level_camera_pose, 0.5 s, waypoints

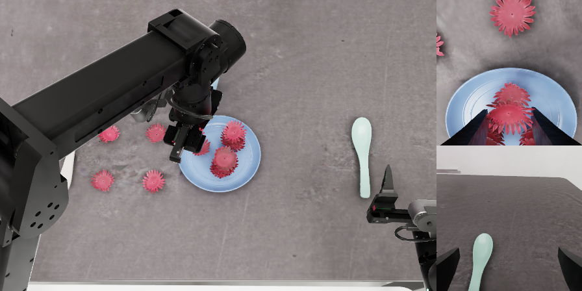R 321 617 240, 7 22 97, 100 -5 -6, 88. L -21 671 327, 3 100 -3, 32 2 95, 38. Camera 730, 2 91 42, 100 -2 0
R580654310507522597600495494088 L495668332503600497532502595038

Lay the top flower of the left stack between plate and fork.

L475669328503600498528501596031
